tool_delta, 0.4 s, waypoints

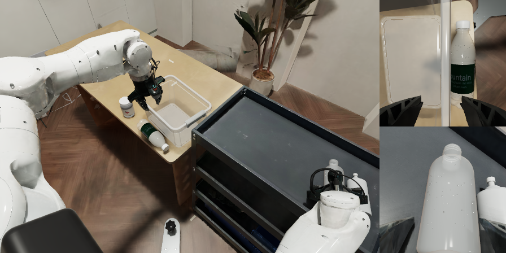R 455 705 317, 47 68 57, 88 -39 -27, 68. L -150 627 633, 8 99 7, -76 10 -64, 38. Camera 816, -1 77 64, 100 1 0

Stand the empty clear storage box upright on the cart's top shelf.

R513535418519521486507 L502505542499500500499
